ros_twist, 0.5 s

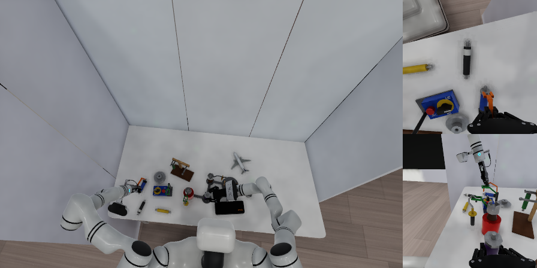R 298 1 68, -4 84 -54, 100 5 0, 28. L 342 396 71, 33 -11 -94, 30 96 0, 8. Camera 27 21 1349, 46 1 -89, 1 -100 -1

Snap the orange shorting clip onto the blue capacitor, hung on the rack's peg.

right_twist: {linear: {x: 0.000, y: -0.001, z: -0.018}, angular: {x: 0.00, y: 0.00, z: 0.00}}
right_gripper: {position: 0.000}
left_twist: {linear: {x: 0.000, y: 0.000, z: 0.000}, angular: {x: 0.00, y: 0.00, z: 0.00}}
left_gripper: {position: 0.000}
